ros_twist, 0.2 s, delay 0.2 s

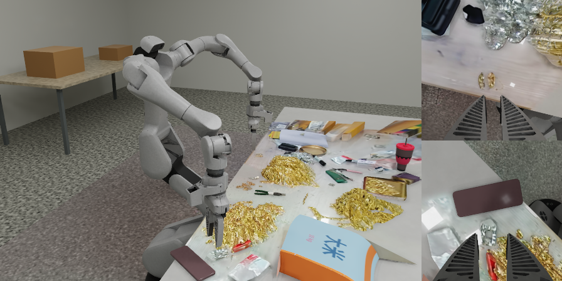R 211 -539 73, 0 0 -100, -68 73 0, 60. L 127 390 58, 0 0 -100, 23 -97 0, 29. Base. Camera 582 -1639 849, -31 89 -34, 94 33 0

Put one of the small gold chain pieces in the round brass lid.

right_twist: {linear: {x: 0.000, y: 0.000, z: 0.000}, angular: {x: 0.00, y: 0.00, z: 0.00}}
right_gripper: {position: 0.061}
left_twist: {linear: {x: 0.000, y: 0.000, z: 0.000}, angular: {x: 0.00, y: 0.00, z: 0.00}}
left_gripper: {position: 0.029}
cmd_vel: {linear: {x: 0.048, y: -0.001}, angular: {z: 0.00}}
